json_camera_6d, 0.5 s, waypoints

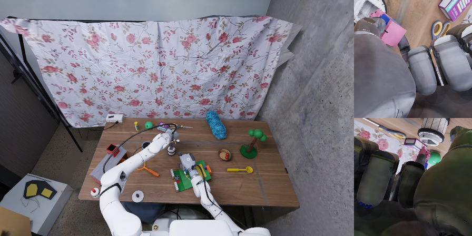R 18 293 1263, -23 17 96, -7 98 -19, 47, tips -62 -140 231, -59 -196 231, -26 -142 131, -7 -150 124, 12 -154 121. L -44 183 1326, -33 51 79, 32 -72 61, 19, tips -51 150 225, -52 179 226, -20 146 129, -1 149 124, 18 153 119. Camera 1251, 0 -66 -75
{"right": {"position": [0.018, 0.293, 1.263], "rotation": [0.971, 0.111, 0.212, -0.070, 0.978, -0.194], "gripper": 0.047, "thumb": [-0.062, -0.140, 0.231], "index": [-0.059, -0.196, 0.231], "middle": [-0.026, -0.142, 0.131], "ring": [-0.007, -0.150, 0.124], "little": [0.012, -0.154, 0.121]}, "left": {"position": [-0.044, 0.183, 1.326], "rotation": [-0.885, -0.460, -0.076, 0.324, -0.724, 0.609], "gripper": 0.019, "thumb": [-0.051, 0.150, 0.225], "index": [-0.052, 0.179, 0.226], "middle": [-0.020, 0.146, 0.129], "ring": [-0.001, 0.149, 0.124], "little": [0.018, 0.153, 0.119]}}

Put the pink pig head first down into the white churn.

{"right": {"position": [0.018, 0.292, 1.263], "rotation": [0.971, 0.112, 0.213, -0.070, 0.979, -0.193], "gripper": 0.050, "thumb": [-0.062, -0.140, 0.231], "index": [-0.059, -0.195, 0.231], "middle": [-0.026, -0.142, 0.131], "ring": [-0.007, -0.150, 0.124], "little": [0.012, -0.154, 0.121]}, "left": {"position": [-0.043, 0.189, 1.332], "rotation": [-0.883, -0.464, -0.073, 0.328, -0.720, 0.611], "gripper": 0.000, "thumb": [-0.051, 0.150, 0.225], "index": [-0.052, 0.179, 0.226], "middle": [-0.020, 0.146, 0.129], "ring": [-0.001, 0.149, 0.124], "little": [0.018, 0.153, 0.119]}}
